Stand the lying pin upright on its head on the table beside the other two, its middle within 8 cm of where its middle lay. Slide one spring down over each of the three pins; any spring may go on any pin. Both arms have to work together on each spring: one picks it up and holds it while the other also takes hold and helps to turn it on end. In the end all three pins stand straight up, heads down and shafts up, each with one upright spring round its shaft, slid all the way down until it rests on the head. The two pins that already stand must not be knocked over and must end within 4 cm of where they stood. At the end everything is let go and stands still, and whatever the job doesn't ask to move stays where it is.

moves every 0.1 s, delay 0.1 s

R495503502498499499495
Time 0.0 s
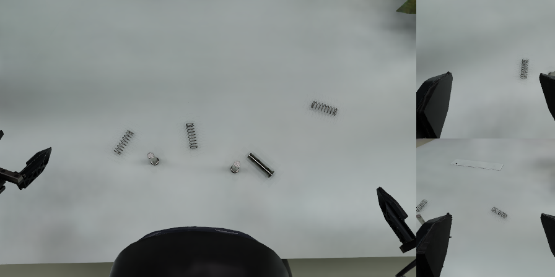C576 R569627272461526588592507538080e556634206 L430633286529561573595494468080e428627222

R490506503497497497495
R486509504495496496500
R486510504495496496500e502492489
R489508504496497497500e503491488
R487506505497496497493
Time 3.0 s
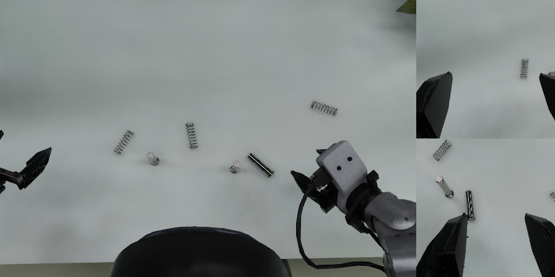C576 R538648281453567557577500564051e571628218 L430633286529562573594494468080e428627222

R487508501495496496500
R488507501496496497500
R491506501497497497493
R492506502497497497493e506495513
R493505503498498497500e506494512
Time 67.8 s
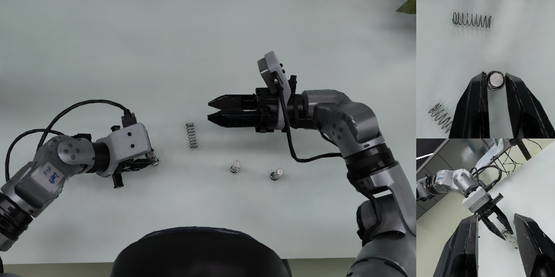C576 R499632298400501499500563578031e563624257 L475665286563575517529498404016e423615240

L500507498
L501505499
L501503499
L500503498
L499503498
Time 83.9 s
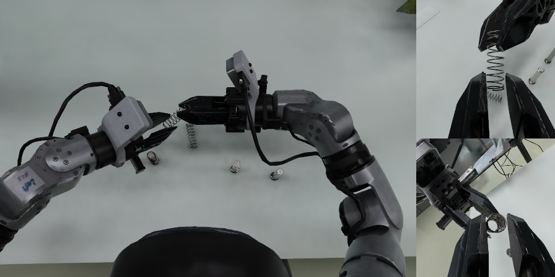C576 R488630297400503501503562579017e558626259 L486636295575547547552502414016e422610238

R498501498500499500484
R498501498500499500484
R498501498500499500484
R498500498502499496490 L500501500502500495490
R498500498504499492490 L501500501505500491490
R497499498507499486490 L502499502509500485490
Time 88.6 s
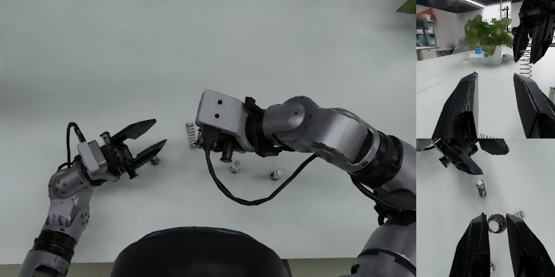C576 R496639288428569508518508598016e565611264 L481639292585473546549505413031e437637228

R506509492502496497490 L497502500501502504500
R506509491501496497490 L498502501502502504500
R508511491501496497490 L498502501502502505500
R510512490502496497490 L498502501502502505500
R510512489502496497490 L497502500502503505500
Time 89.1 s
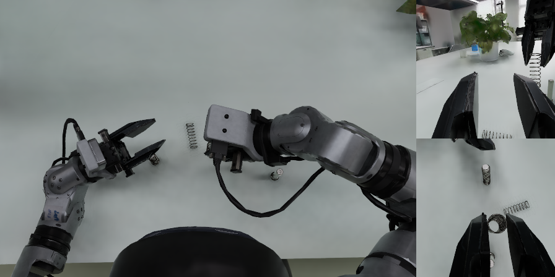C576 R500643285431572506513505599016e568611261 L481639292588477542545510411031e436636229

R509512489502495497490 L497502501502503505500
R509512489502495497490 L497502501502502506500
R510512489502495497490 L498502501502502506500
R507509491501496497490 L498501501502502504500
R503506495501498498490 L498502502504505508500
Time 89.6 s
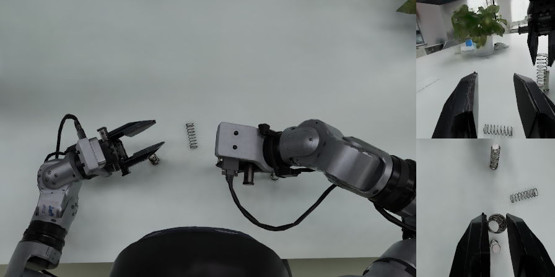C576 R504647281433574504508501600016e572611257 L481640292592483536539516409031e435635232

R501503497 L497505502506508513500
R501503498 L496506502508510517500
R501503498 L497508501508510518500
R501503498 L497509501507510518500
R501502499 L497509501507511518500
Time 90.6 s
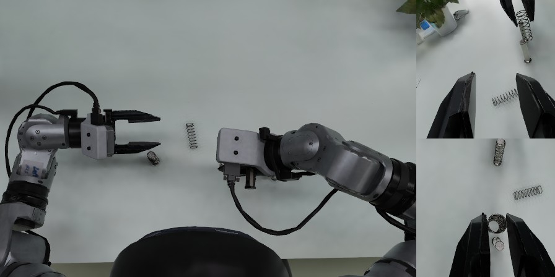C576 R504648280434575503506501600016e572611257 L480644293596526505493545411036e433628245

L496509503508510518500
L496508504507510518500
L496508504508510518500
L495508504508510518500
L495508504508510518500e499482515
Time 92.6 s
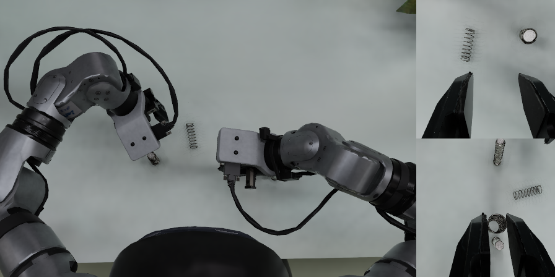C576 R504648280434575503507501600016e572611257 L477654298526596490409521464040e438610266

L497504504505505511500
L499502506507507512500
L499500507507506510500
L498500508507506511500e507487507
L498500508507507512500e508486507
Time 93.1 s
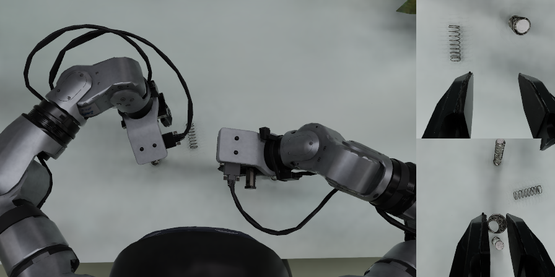C576 R504648280434575503507501600016e572611257 L476657298509599494403507476040e441607268

L499500507506505510500
L499502503503502505500
L499498505
L501496505
L501496505
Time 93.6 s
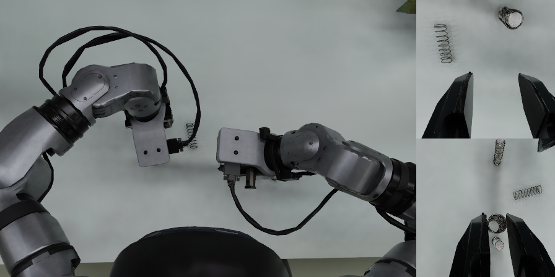C576 R504648280434575503507501600016e572611257 L475658298499600497402499482040e442604270

L501495505
L501496504
L501497503
L500498502
L501499501
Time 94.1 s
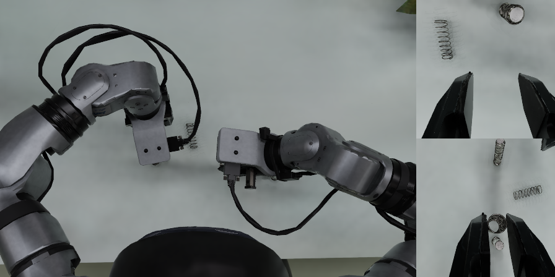C576 R504648280434575503507501600016e572611257 L475657299499600499402499481040e442604270

L501499501
hold
hold
hold
hold
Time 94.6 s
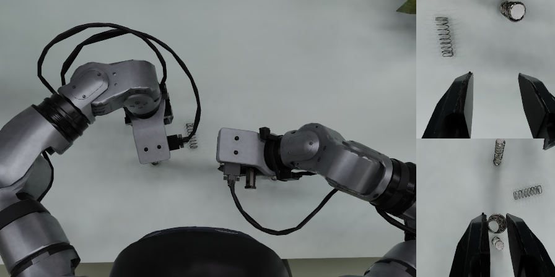C576 R504648280434575503507501600016e573610256 L475657300499600499402499481040e442604270

R503500500
R506499501
R507499502
R506498503
R505498503
R505497503
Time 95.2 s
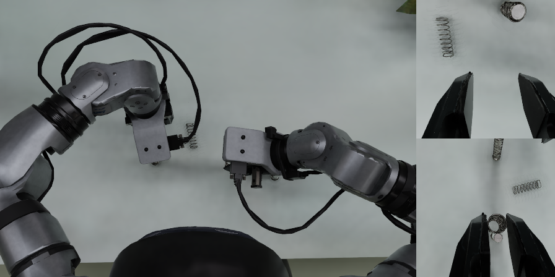C576 R507648281434575503507502600016e574609255 L475657300499600499402499481040e442604270

R504497502
R503498502501500501490
R503499502
R504499503
R505499503
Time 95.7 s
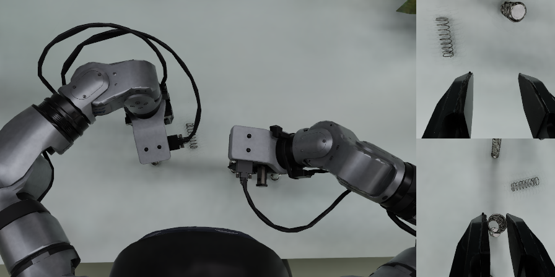C576 R509648281433575503507501600016e575609254 L475657300499600499402499481040e442604270

R505499503
R505499502
R503501502
R501503502
R500503502
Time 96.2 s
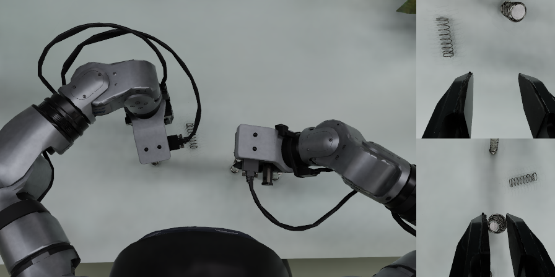C576 R511649282433574504507501600016e576608253 L475657300499600499402499481040e442604270

R499502500
hold
hold
hold
hold
hold
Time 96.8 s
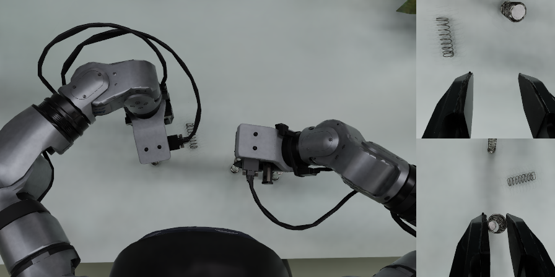C576 R511649282433574504507501600017e576609252 L475657300500600499402499481040e442604270

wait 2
R500501500
hold
R500503500
R500504500
R500505500
R500506500
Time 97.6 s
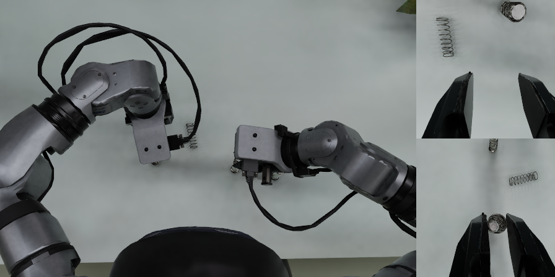C576 R510651282433574504507501600017e576609252 L475657300500600499402499481040e442604270

R500505500
R501505501
R501505501
R501505501
R501507500
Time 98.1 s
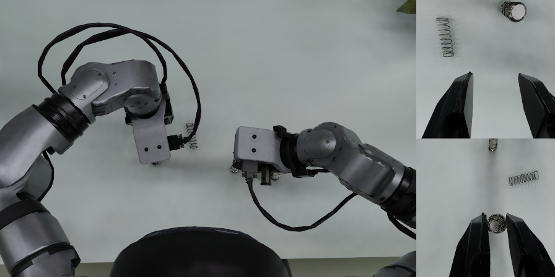C576 R510652282432574504506500600017e576610252 L475657300500600499402499481040e442604270

R501508499
R500506500
R500505500
R500505501
R500505501
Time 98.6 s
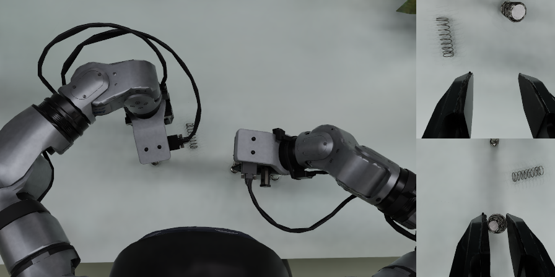C576 R510655282433574503506501600017e575611252 L475657300500600499402499481040e442604270

R501505500
R501505500
R500505500
R500505500
R500505500
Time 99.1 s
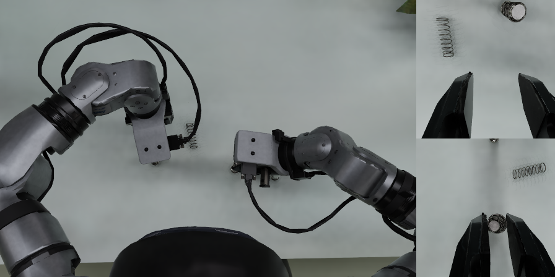C576 R511657282433574503506501600017e575612251 L475657300500600499402499481040e442604270

R500505500
R500505500
R500505500
R500506500
R500505500
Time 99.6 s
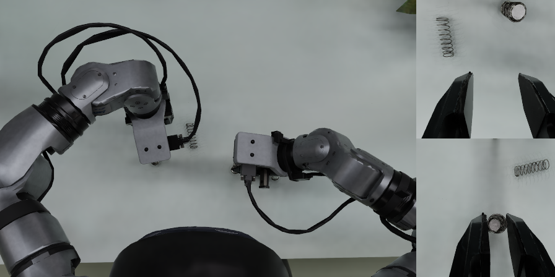C576 R511659282433574503506501600017e575613251 L475657300500600499402499481040e442604270

R500505500
R500505500
R499506500
R499505501
R499505501
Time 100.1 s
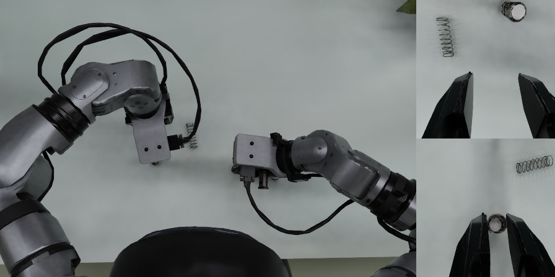C576 R511662282433574503506501600017e574615251 L475657300500600499402499481040e442604270

R500505500
R500505500
R500504500
R500505500
R500505500
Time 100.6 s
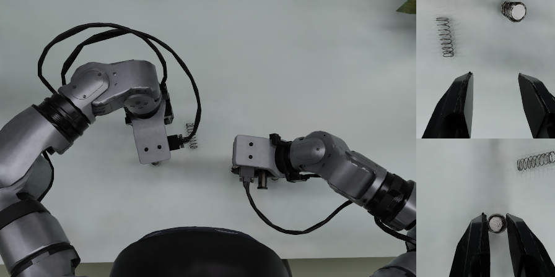C576 R511664282433574503506501600017e574616250 L475657300500600499402499481040e442604270

R499504500
R499504500
R500505499
R500504500
R499502500
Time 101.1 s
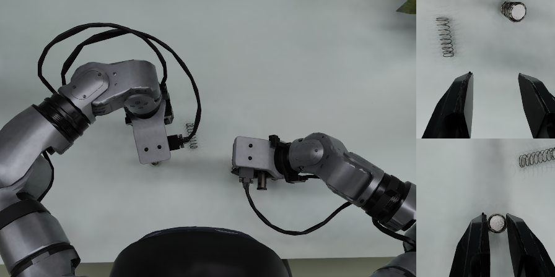C576 R511665282433574503506501600017e574616250 L475657300500600499402499481040e442604270

R500502499
R501502499
R501502499
R501502499
R501502499
R500500500
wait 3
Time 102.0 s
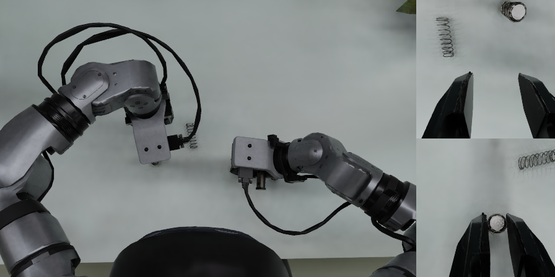C576 R510665282433574504506501600017e574617250 L475657300500600499402499481040e442604270

R500500500500500500516
R500500500500500500516
R500500500500500501512
R499498501
R498497501
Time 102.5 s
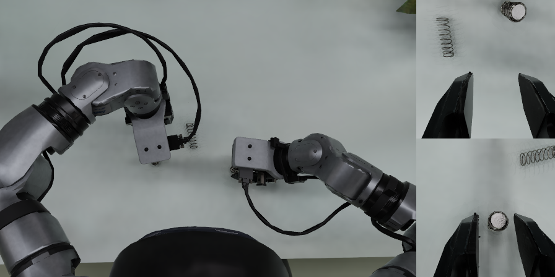C576 R511666282433574503507502600031e574617250 L475657300500600499402499481040e442604270

R499498502
R500498502
hold
hold
hold
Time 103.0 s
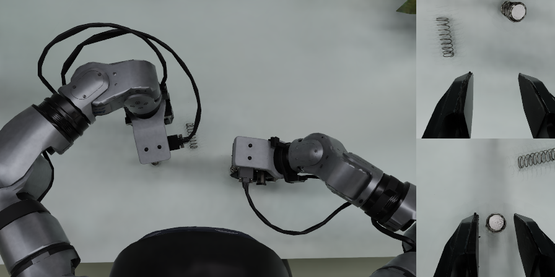C576 R510666282433574504507501600031e574616250 L475657300500600499402499481040e443604270

hold
R503495500 L504500501
R505489499 L509500503
R506485498 L511500505
R505484497 L511500505
R506484498 L510501505e512492506
R506485498 L509501504e511491506
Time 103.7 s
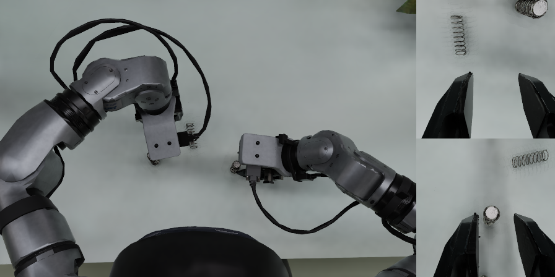C576 R514660282433574505507499600031e576613249 L481656302500600500402500482040e447604272

R504487498500500502500 L510503504
R502489498501500503500 L512504503
R501489498502500504500 L514502505
R500489498502500504500 L513501506
R500488499502501505500 L513500507
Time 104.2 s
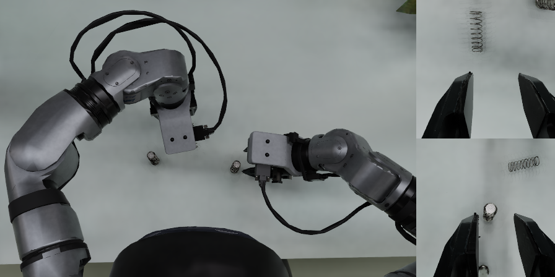C576 R515655282431572507507498600031e578610247 L487657304500600499402500481040e453602275

R500489499502501505500 L513500507
R500491499502501504500 L509500505
R498488500505501507500 L502501503e507493502
R496485499507502512500 L499501502e503492501
R496485500507503512500 L498501500
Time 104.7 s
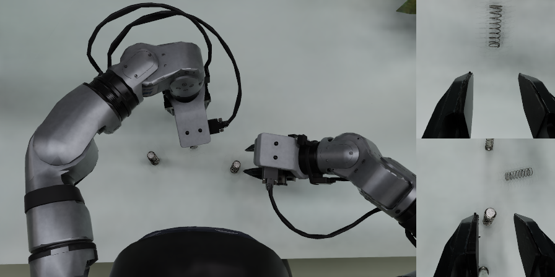C576 R515651281425565511509494599031e580609243 L491656306500600500402500481040e458602276

R495483501509503513500 L497503500
R495481501510503514500
R496484500508502513500
R495482501510502513500e500508485
R496482502510503514500
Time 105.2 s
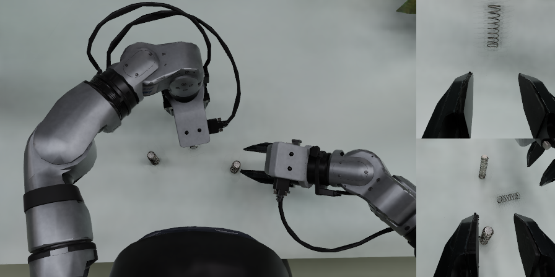C576 R513645281414547520515486598031e581610236 L490657306499600499402499480040e458601277

R496484501509503512500
R497484502509503512500
R497485500508503512500
R497485500508503513500
R498490500505502508500 Le501494500
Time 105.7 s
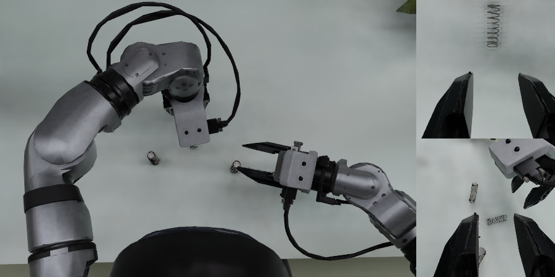C576 R511638281408527529523477595031e581614231 L490657306499600499402499480040e458600277

R498491500505501508500 Le501494500
R498492499504502508500
R498491498505502509500 L499502498
R498491498504502508500 L500501499
R498493499504501507500
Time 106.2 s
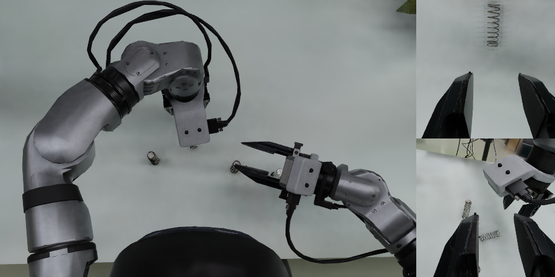C576 R510634281406513532528473592031e579617229 L490657306499600499402499481040e459599277

R498494499503501506505
R499495498502501506505
R499495497502502506500
R499495498502502506500
R498495498503501506500
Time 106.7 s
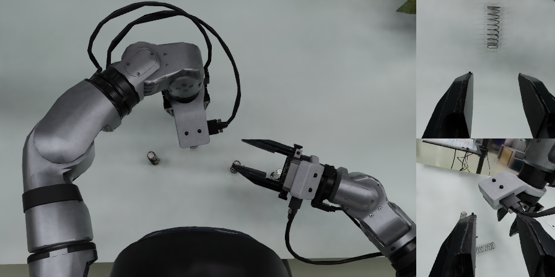C576 R510631281406504534532471590035e578620227 L490657306499600499402499481040e459599277

R498495498502501506500
R498496498502501506500
R499498498501501504500
R499497498501501504500
R498497497501501505500
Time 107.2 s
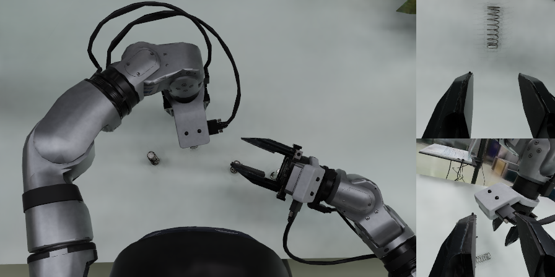C576 R509629281407496536535469588035e576622226 L490657306499600499402499481040e459599277

R498495498502501506500e493510494
R498496498502501506500
R499497497501501505500
R499499497
R499500497
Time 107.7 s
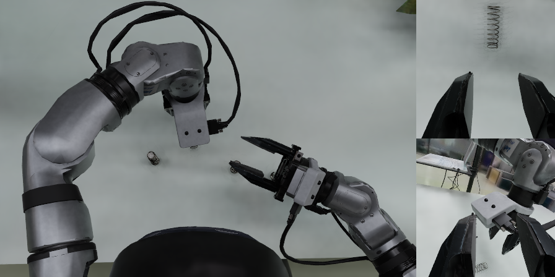C576 R509626281408488537539468586035e575625225 L490657306499600499402499481040e459599277

R499501498
R499501498
R499501498
R498501498
R498501498
R499501498
R499501498
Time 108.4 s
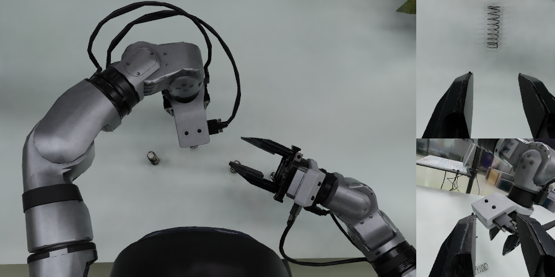C576 R509627281408488537539469587035e574625225 L490657306499600499402499481040e459599277

hold
hold
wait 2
L500514496500500500490
L501525494500500500490
L500531492500501501494
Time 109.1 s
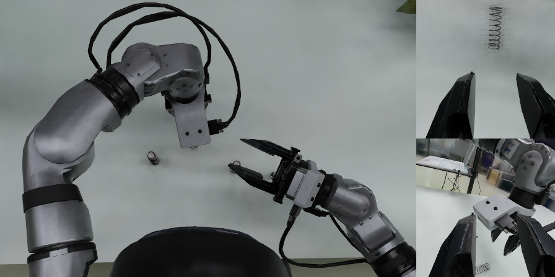C576 R509627280408488537539470587035e574625224 L491660305501600499402501480032e459601277

L499528495
L499523497
L499520498
L498517499
L499514499
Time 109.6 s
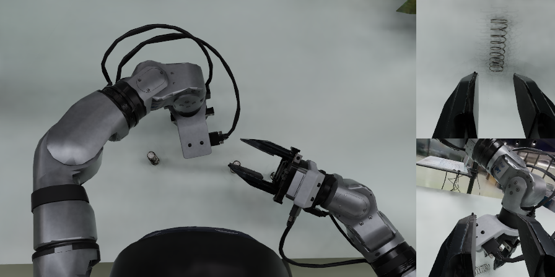C576 R509627280408487537539470587035e574625224 L491669304501600499402500480031e460605276

L498512499
L498511498
L498511498
L498511498
L498510497
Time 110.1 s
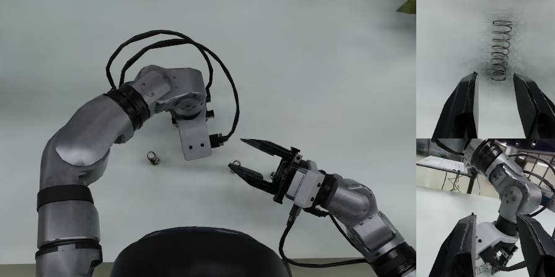C576 R509627280408487537539470587035e574625224 L491673304501600499402501480031e461607276

L498508497
L499505497
L499504498
L499504498
L498504498
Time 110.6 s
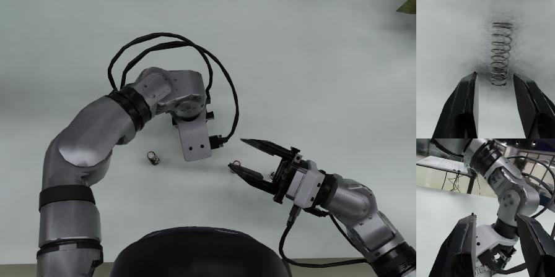C576 R509627280408487537539470587035e574625224 L491674304501600499402501480031e461608276

L499504497
L499503498
L499502499
hold
hold
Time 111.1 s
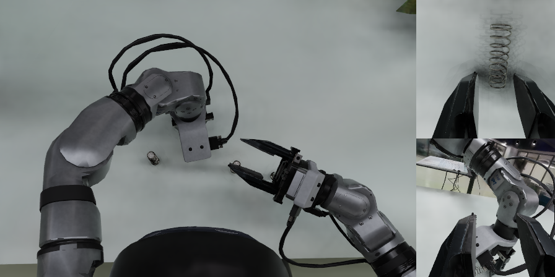C576 R509627280408487537539470587035e574625224 L491675304500600499402500481031e462608276

L500501499500500500469
L500501499500500500469
L500501499500500500484
L500501499500500500485
L500501499500500500485
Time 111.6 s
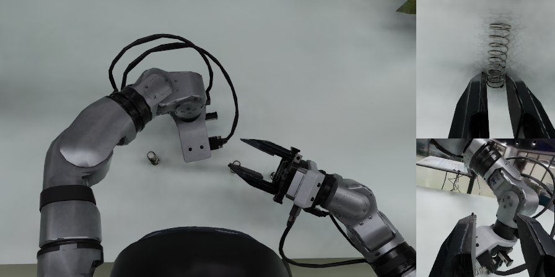C576 R509627280408487537539470587035e574625224 L491675304500600499402500481016e461608276

L500501499500500500485
L500495499
L500489499
L500484500
L502479502
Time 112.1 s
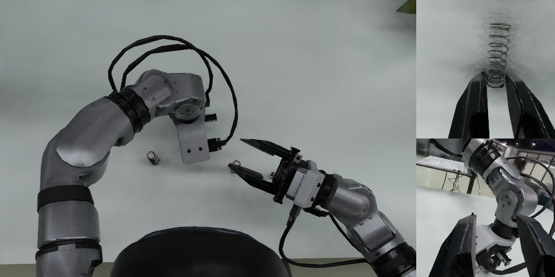C576 R509627280408487537539470587035e574625224 L490673303498600499402498482016e460607276

L504477502
L504479502
L504479501500499497490
L504478500500498496490
L504477499500497496490
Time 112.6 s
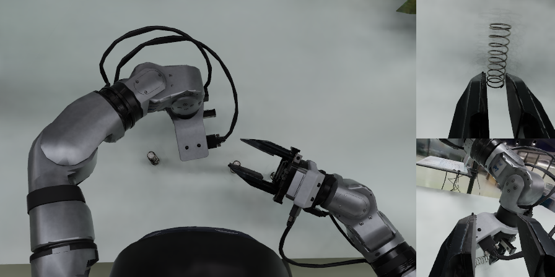C576 R509627280408487537539470587035e574625224 L490666303499600499402499481016e457604276

L504477499501497496490
L504478500501497496490
L504479499500493491490
L505481498499489486490
L506481498499486483490
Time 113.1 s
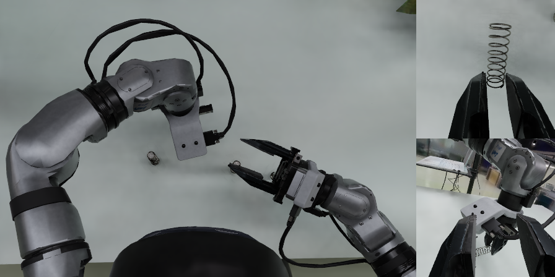C576 R509627280408487537539470587035e574625225 L489659302507600499404506472016e451600274

L508482496499486482490
R496503503 L506484497500487484490
R493507507 L507485497500490486490e482503490
R490511509 L508486497500491487490
R493511507 L506487500501493490490
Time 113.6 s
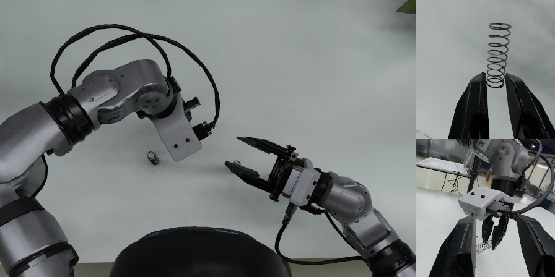C576 R506628282408486537539469587035e573627226 L489656300526597501414524454016e442600270

R493511507 L505486501501494491490
R492511508 L505488500501495492490
R490513509 L504488500500494492490
R490513509 L504489500500494492490
R490513509 L504489500500494491490
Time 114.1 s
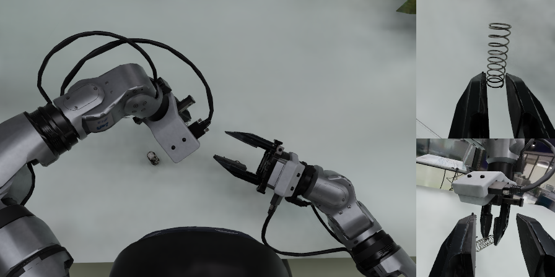C576 R502632285408487537539470587035e569631229 L489653299535594504421532447016e437600267

R494509506 L504486498500491488490
R497505503 L503483497500488485490
L503481497500486483490
L505481496500487483490
L506484498501491487490
